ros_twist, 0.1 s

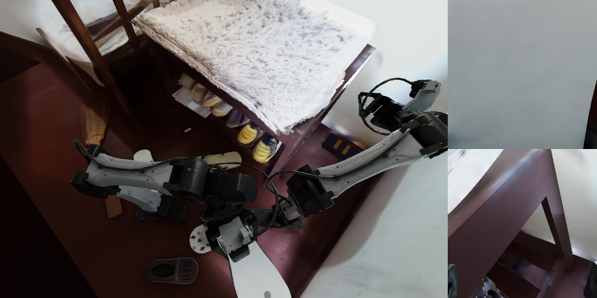R 255 -421 437, 94 10 -33, -2 -94 -35, 98. L -124 -65 298, -63 -44 -64, -52 85 -7, 79. Camera -154 -14 871, 47 1 -88, 6 -100 2

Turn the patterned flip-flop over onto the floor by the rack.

right_twist: {linear: {x: -0.004, y: 0.177, z: 0.131}, angular: {x: 0.51, y: -0.12, z: 0.09}}
right_gripper: {position: 0.098}
left_twist: {linear: {x: 0.072, y: 0.071, z: 0.183}, angular: {x: -0.22, y: 0.50, z: 0.47}}
left_gripper: {position: 0.038}
